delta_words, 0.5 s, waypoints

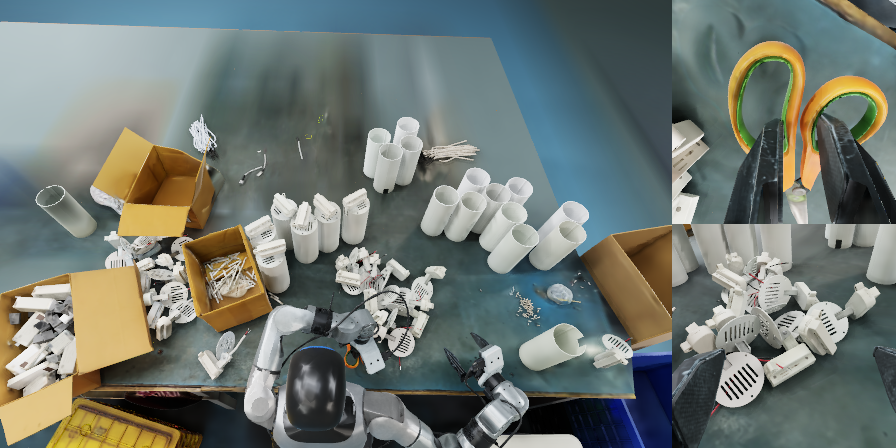R 350 942 242, -44 29 85, 89 6 44, 82. L 91 1039 236, 1 98 -21, -90 -8 -43, 16. Camera 1123, 2 84 54, 100 -3 0

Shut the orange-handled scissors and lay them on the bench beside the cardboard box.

R right 0 L left 23 up 22 away 4 tipnear 4 cw 2 tipright 3 close 16
